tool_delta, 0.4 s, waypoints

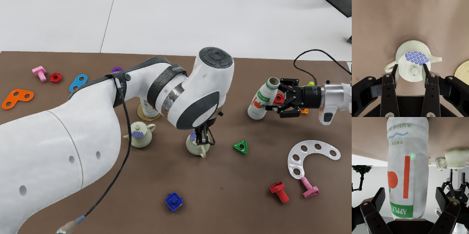R 317 647 462, -92 32 22, -24 0 -97, 88. L 76 663 323, -1 100 -1, -3 1 100, 41. Camera 762, 0 86 51, 100 0 0

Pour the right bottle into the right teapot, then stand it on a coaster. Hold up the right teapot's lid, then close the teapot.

R500499505500500500500 L494504507499498500501
